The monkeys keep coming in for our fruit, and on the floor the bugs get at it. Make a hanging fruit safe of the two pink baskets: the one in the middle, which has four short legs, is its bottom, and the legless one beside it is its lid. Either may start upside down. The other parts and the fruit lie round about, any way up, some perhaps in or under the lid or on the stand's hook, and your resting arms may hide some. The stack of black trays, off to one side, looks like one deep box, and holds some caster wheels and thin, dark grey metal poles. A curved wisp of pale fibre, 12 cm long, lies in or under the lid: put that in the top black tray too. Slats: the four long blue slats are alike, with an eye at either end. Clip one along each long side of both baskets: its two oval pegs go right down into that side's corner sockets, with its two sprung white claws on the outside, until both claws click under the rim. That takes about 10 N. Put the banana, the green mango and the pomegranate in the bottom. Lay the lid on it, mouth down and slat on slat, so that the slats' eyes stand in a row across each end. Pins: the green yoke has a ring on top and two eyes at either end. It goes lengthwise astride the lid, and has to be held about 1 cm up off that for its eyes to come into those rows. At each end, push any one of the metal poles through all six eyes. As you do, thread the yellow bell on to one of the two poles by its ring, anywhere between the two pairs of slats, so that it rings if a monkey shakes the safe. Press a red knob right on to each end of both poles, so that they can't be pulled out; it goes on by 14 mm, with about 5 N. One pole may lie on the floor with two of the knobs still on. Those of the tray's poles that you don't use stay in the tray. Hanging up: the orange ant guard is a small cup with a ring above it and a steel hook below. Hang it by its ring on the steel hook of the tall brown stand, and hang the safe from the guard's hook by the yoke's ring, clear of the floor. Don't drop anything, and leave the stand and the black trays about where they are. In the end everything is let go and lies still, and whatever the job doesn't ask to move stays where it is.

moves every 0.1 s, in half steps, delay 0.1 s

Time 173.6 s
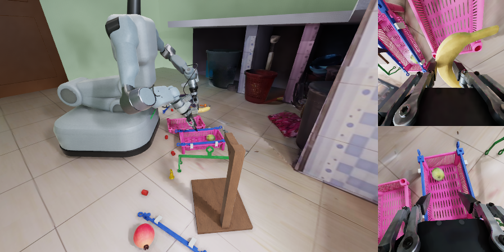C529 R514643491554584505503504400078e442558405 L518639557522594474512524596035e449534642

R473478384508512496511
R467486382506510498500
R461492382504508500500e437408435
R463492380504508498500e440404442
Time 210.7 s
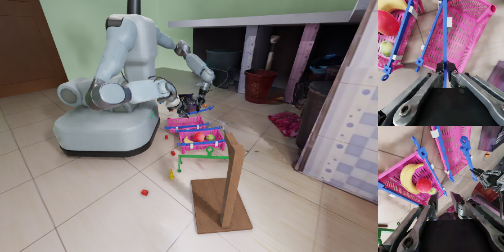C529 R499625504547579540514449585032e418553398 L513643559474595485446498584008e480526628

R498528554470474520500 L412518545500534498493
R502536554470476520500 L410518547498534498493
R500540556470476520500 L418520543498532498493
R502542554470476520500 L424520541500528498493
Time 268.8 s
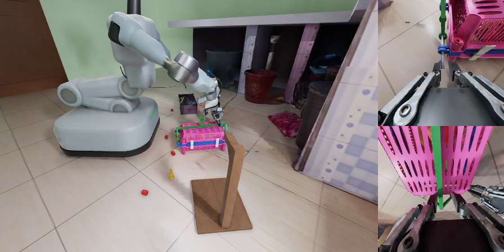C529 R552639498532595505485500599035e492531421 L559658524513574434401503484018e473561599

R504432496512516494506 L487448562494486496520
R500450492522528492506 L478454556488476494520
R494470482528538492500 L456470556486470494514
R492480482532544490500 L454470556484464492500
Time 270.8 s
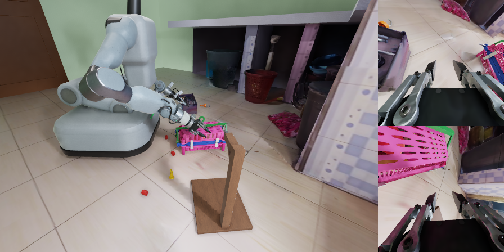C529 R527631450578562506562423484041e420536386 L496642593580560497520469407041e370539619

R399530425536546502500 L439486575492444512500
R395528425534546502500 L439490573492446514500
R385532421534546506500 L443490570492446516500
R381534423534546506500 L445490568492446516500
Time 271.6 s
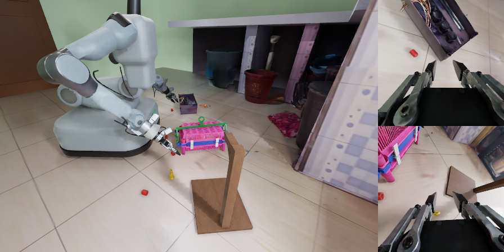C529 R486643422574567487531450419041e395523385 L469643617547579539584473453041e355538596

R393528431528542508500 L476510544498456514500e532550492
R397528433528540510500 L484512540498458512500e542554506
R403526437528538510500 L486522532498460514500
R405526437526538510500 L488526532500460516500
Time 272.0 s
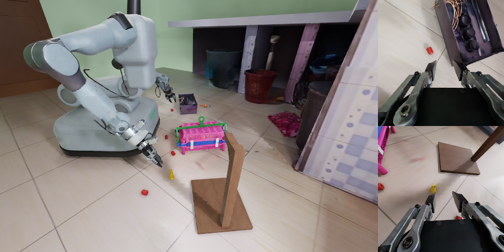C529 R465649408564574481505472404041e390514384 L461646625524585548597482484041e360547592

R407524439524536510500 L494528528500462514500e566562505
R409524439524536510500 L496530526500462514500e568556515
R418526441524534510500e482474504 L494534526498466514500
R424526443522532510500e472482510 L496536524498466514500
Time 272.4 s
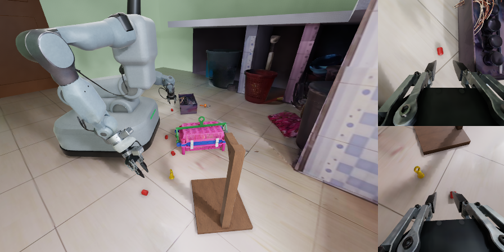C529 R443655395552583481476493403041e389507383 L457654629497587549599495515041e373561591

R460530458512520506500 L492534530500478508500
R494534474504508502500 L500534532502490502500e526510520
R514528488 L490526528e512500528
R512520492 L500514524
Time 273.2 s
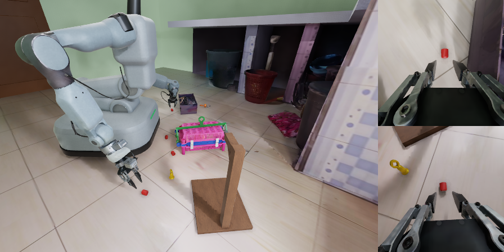C529 R438662387547586482464500407041e384509385 L455664634486587547596500528041e381566592

L504494510
L504494510
L504494510
L504494510
L504496506
L504498504
L502498502
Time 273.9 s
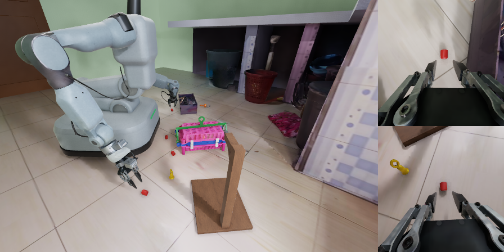C529 R438663387547587482464500407041e384510386 L455663635486587548596500528041e382566593

hold
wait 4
R512522496500496500500 L498520516
R524542490498492500500 L494540528
R526540486 L488542528
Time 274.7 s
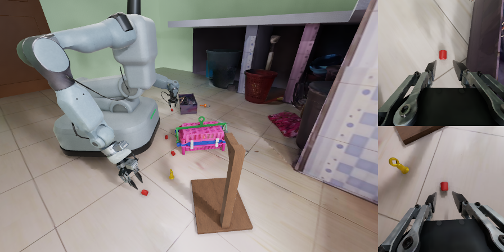C529 R439666387547587483466500406041e384512386 L456665637487587548596499528041e382566593

R520532488 L490534520
R514528492 L494530516e510500518
R514528492 L494530514e510498520
R510520492 L494522512
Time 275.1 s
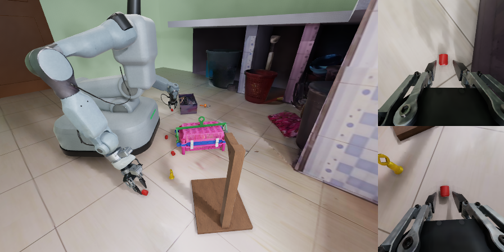C529 R443672385547586483467500406041e383520389 L454672641486587548596499529041e384567594

R508512494 L494516504
R502506498500498500460 L500508502500500500460
R500502500500498500460 L500504500500500500460
R498500498500500500471 L502502498500500500470
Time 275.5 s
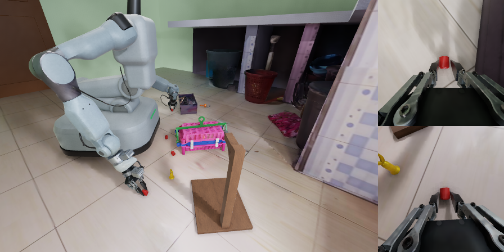C529 R444675385548586483467500405027e383523390 L454674642486586548596500529026e385567596

R500500498500500500478 L500502498500500500477
R500500498500500500477 L500502498500502500477
R500500498500500500477 L498502498498502502477
hold
hold
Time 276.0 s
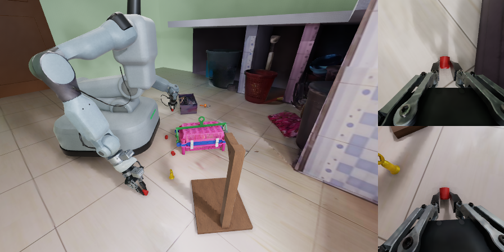C529 R444675385548586483468500405024e383522389 L454674642486586548596500528023e385567596

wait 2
R500470500 L500470498
R502440500 L502438496500502500490
R522438512500492498490 L516426492506516496490
R536452526500486496490 L522432484510528496490
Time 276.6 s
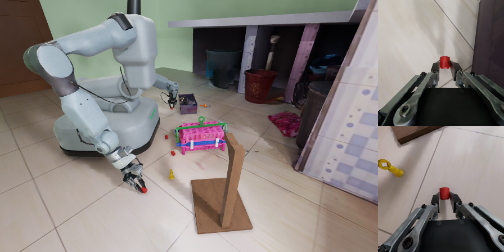C529 R445668384547587483468499405024e385516386 L454667642486586549597501526024e382564598

R550466532498480496490 L522440470510538498490
R556476534496476496490 L528442468510544498490
R562480535496474494490 L530444464510546498490
R560480536498474496490 L530446462512546496490e464460514
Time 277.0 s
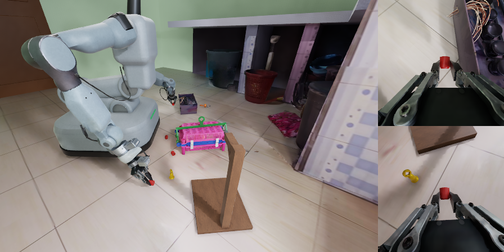C529 R453662389551585488481498402024e390511383 L458656638500582557600499503024e375558602

R562480535498474496490 L536452458512546498490e472466512
R570480537496472494490e516504494 L536460452512546500490
R572486541496470494490e514512498 L550466448514550500490
R578486541496470494490 L552474442514550502490
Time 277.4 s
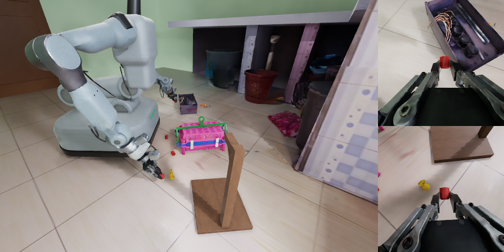C529 R465658396555584497501495400024e395511381 L466645631521576561595499470024e370551606

R582486543494466494490 L563482435514552502490
R584488545494464492490 L569488433514552502490e522504520
R588492545492464492490 L579496429516554502490e530516516
R590494543492462494490 L581502427518554504490
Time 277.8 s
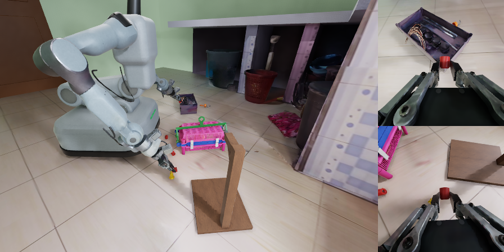C529 R483656406558581509529490405024e400516381 L481641618545569557574507433024e375549613

R594494547492462492490 L583508425518554504490
R598494543490462490490 L585510423518554504490
R594498547492460492490 L583512423520554504490
R596496545492460492490 L583512425520556502490
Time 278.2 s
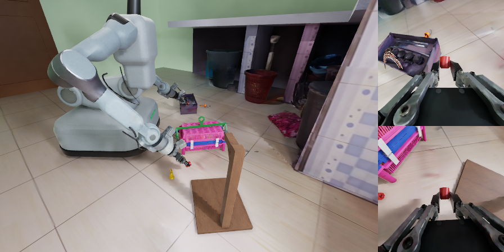C529 R501655417557579521555482418024e405525383 L498642602564563544542520411024e385554618

R598498543492462492490 L581514425520556502490
R598500545492462492490 L579516427520554504490e560516518
R598500545490460492490 L579518425520554502490e562516513
R598498547490460492490 L577518429520554500490
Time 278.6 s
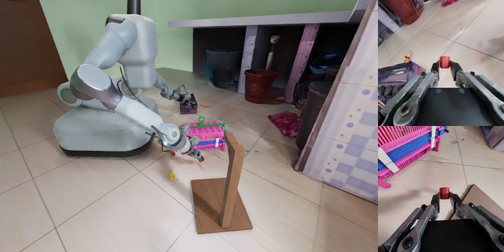C529 R520656427553578533576475440024e415537386 L515644586577559524503534406024e398557623

R598496549492462492490 L573520431522554500490
R594500547494462492490 L575520431522554500490
R588502543494464492490e578548541 L573522431520552502490
R584502539492466492490e580540543 L571520435520552502490
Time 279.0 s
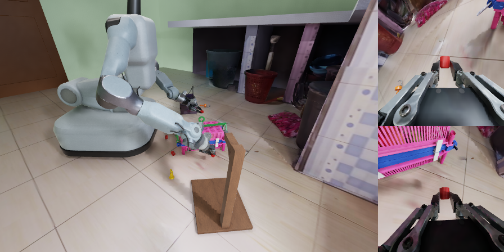C529 R536656437546578542587468463024e428546392 L528648572582557503471546416024e411558626

R580502539494468494490 L567518437520550500490
R576502539494470494490 L564518443522548500490
R568504535494472494490 L560518444520548500490
R562504535494474496490 L560516448520546500490
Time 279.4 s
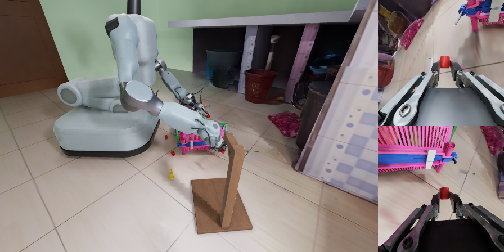C529 R554657448538578550592462490024e447553402 L543652556577560479441557443024e430559627

R560504532494476498490 L558516452520544500490
R558504532494476496490 L556514448520544500490
R548504532496480496490 L550514450518540500490
R538506532496484498490 L546512452516534500490e560506472
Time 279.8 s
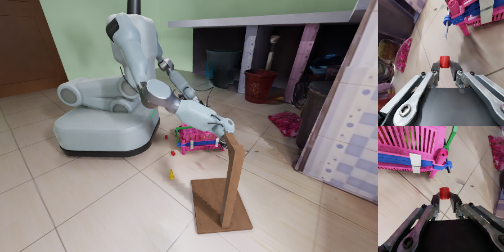C529 R565657456530579553591460508024e463554412 L553656545568564464427563474024e445558624

R520504532498490500490 L530508456510520500490e538512470
R508502536 L520504458504508500490
R498502526 L506504468
R496502520 L504502478
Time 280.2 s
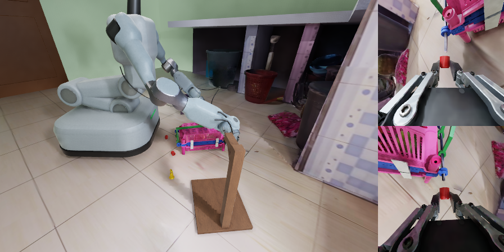C529 R569658462527580554590459514024e470554418 L559657537563566459424564488024e453559620

R496500512 L500502490
R496502506 L498502494
hold
hold
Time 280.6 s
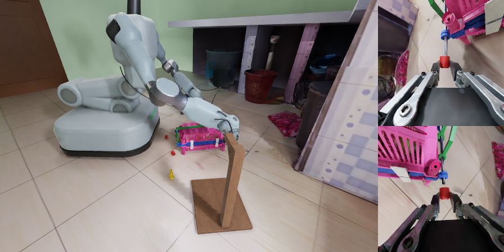C529 R569658465527580554590460514024e470555418 L559657535563566459424564488024e454560618

hold
R498502504
R498502506 L498502496
R498500510 L498502496
R498500510 L496504498
R500500506
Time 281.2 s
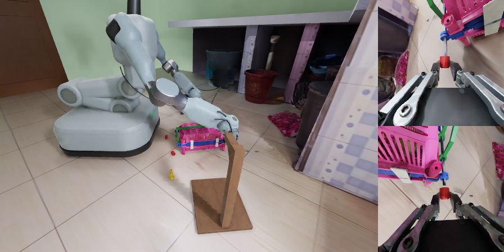C529 R569658466527580554590460514024e469555418 L559657534563566459424564488024e454560618

hold
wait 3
R500500502 L502500496
R500500506 L502500492
R500500508 L502498488
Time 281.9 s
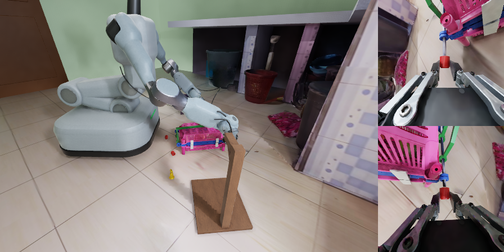C529 R569658467527580554590460514024e469555419 L559658533562566459424564488024e454561618

R498500510 L504498490
R498500508 L504498488
R498500508 L504498488
R498500508 L502500488
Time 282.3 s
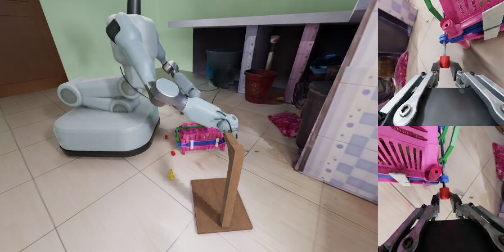C529 R569658468527580554590459514024e469555419 L559657531563566459424564488024e455561616

R498500510 L502500488
R498500512 L502498486
R496500514 L502498482
R496500516 L502498482
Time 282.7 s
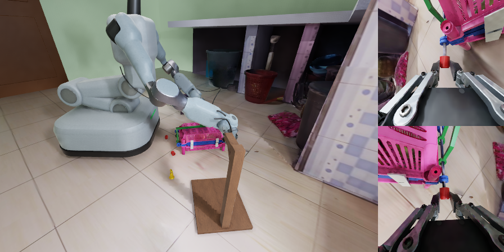C529 R569658468527580553590460514024e469555419 L559658530563566460424564488024e455562615

R496500516 L502498486
R496500516 L500498486
R496500514 L498498486
R496500510 L496498490
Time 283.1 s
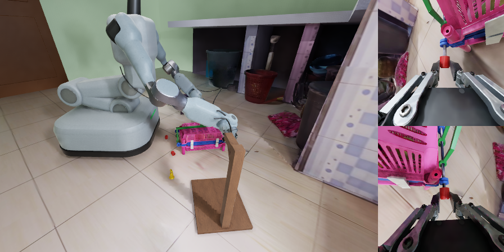C529 R569658469528580553590459514024e469556419 L560658529563566460424564488024e456562614

R496500508 L496498492
R496500506 L498500492
R496500506 L498498492
R496500508 L496498492
R496500508 L496498492
R496500508 L498498492
R496500508 L498498492
R496500508 L496498492
R498500506 L496498492
R498500506 L498498492
R498500502502498500515 L498498496500500500515
R500500500502498500516 L500498498500500500515
R500496496500498502513 L498496500498500500512
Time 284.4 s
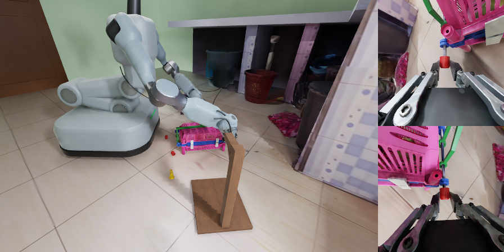C529 R568658470527579554590459515029e469556419 L560658528563566460424564488029e456562614

R502494486 L496494506
R498470470 L478474522
R488452458 L462454532498496500500
R474452452498502498482 L458454548490482494481
